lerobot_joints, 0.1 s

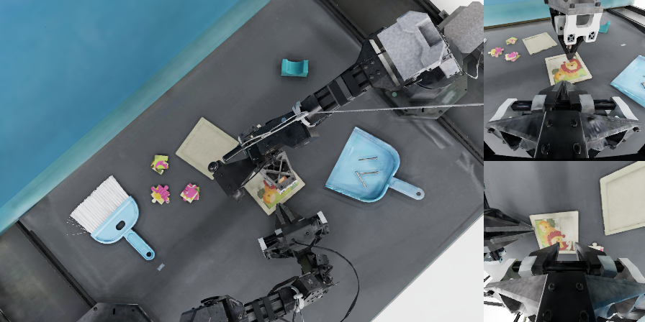R joints -13 24 12 8 54 -12, 77 -55 30, -10 3 -99, 99 -10 -10, 34. L joints -23 44 2 67 73 -134, -10 -14 16, 84 -28 -47, -31 -95 0, 0. Camera -37 123 1396, 12 -10 -99, -67 -74 0
{"right_j1.pos": -13.2, "right_j2.pos": 24.3, "right_j3.pos": 12.2, "right_j4.pos": 8.2, "right_j5.pos": 53.7, "right_j6.pos": -12.5, "right_grip.pos": 50, "left_j1.pos": -23.4, "left_j2.pos": 44.4, "left_j3.pos": 1.7, "left_j4.pos": 66.8, "left_j5.pos": 73.1, "left_j6.pos": -134.1, "left_grip.pos": 0}

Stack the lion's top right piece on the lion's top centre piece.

{"right_j1.pos": -13.1, "right_j2.pos": 26.2, "right_j3.pos": 11.9, "right_j4.pos": 8.1, "right_j5.pos": 54.2, "right_j6.pos": -12.8, "right_grip.pos": 51, "left_j1.pos": -23.3, "left_j2.pos": 44.8, "left_j3.pos": 1.2, "left_j4.pos": 65.9, "left_j5.pos": 73.2, "left_j6.pos": -133.8, "left_grip.pos": 0}
